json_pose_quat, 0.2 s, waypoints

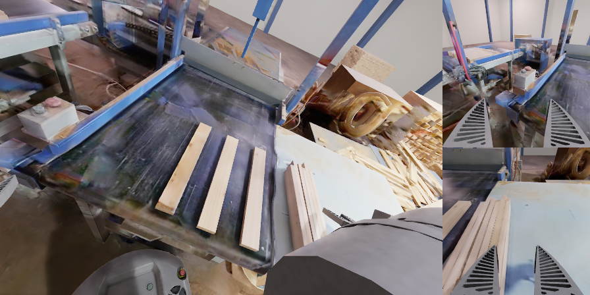R 91 -734 96, 66 -39 -64, -52 -85 -1, 75. L 350 253 194, 93 -2 -38, -2 -100 0, 119. Base. Head -29 51. Camera 68 -4 613, 54 -48 -69, -35 -87 33
{"right": {"position": [0.091, -0.734, 0.096], "rotation": [0.111, 0.873, -0.245, 0.407], "gripper": 0.075}, "left": {"position": [0.350, 0.253, 0.194], "rotation": [0.007, 0.830, -0.008, 0.558], "gripper": 0.119}, "base": [0.000, 0.000, 0.000], "head": [-0.500, 0.885]}

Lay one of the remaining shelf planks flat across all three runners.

{"right": {"position": [0.089, -0.737, 0.095], "rotation": [0.115, 0.873, -0.245, 0.405], "gripper": 0.076}}
